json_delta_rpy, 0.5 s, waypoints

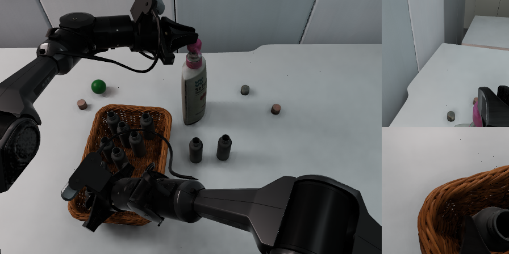R 240 213 74, 29 65 -71, 90 -43 -2, 30. L 502 8 275, 33 -90 -27, -94 -34 0, 9. Camera 3 2 696, 55 1 -84, 0 -100 -1

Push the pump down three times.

{"right": {"position": {"x": 1.3, "y": -0.2, "z": 0.2}, "rotation": {"roll": 0.0, "pitch": 0.0, "yaw": -0.1}, "grip": 0.41}}
